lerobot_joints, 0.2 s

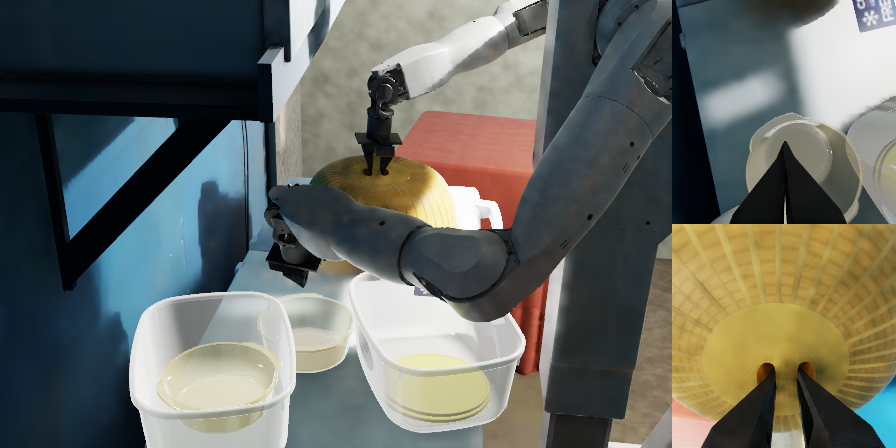R joints -38 -71 62 108 16 -20 70, 475 -354 175, 4 2 -100, 96 26 5, 22. L joints 38 37 -57 -87 -10 22 70, 560 86 120, -4 -41 -91, -98 19 -4, 0. Camera 266 1472 916, 15 -89 -43, -99 -16 0
{"right_j1.pos": -38.3, "right_j2.pos": -71.5, "right_j3.pos": 62.2, "right_j4.pos": 107.7, "right_j5.pos": 15.6, "right_j6.pos": -19.9, "right_j7.pos": 70.1, "right_grip.pos": 25, "left_j1.pos": 38.1, "left_j2.pos": 37.0, "left_j3.pos": -57.4, "left_j4.pos": -87.0, "left_j5.pos": -10.1, "left_j6.pos": 22.3, "left_j7.pos": 69.9, "left_grip.pos": 0}

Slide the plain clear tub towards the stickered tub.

{"right_j1.pos": -38.2, "right_j2.pos": -71.6, "right_j3.pos": 62.3, "right_j4.pos": 107.6, "right_j5.pos": 15.8, "right_j6.pos": -20.1, "right_j7.pos": 70.3, "right_grip.pos": 0, "left_j1.pos": 38.0, "left_j2.pos": 37.0, "left_j3.pos": -57.5, "left_j4.pos": -86.9, "left_j5.pos": -10.2, "left_j6.pos": 22.5, "left_j7.pos": 69.9, "left_grip.pos": 0}
